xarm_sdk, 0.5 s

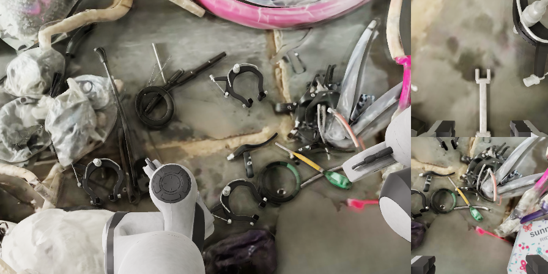R 326 -235 308, -2 -1 -100, 1 -100 1, 78. L 431 145 56, 0 0 -100, -96 -27 0, 47. Camera 284 145 1176, 23 -10 -97, -40 -92 0
right.set_servo_cartesian([325.7, -234.6, 307.5, 179.2, 1.4, 0.4])
right.set_gripper_position(850)
left.set_servo_cartesian([431.0, 145.2, 56.0, -179.9, 0.0, -74.2])
left.set_gripper_position(509)

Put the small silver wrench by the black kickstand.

left.set_servo_cartesian([433.3, 143.2, 36.5, -179.4, -0.8, -74.0])
left.set_gripper_position(529)
